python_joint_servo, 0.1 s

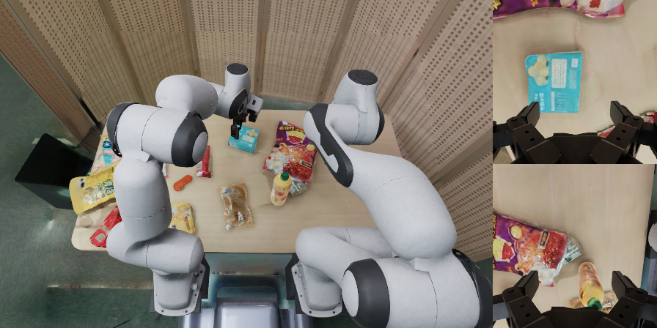R joints 0 -41 -1 -154 1 113 45, 327 -254 315, -1 2 -100, -100 2 1, 85. L joints -11 19 -10 -120 4 139 39, 541 37 138, -1 -1 -100, -95 31 0, 85. Camera -194 15 1151, 49 0 -87, 0 -100 1
right.servo_j([-0.002, -0.712, -0.017, -2.688, 0.009, 1.966, 0.790])
right.gripper.move(0.085)
left.servo_j([-0.192, 0.332, -0.177, -2.097, 0.064, 2.419, 0.689])
left.gripper.move(0.085)

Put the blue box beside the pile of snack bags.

left.servo_j([-0.212, 0.395, -0.166, -2.050, 0.102, 2.433, 0.662])
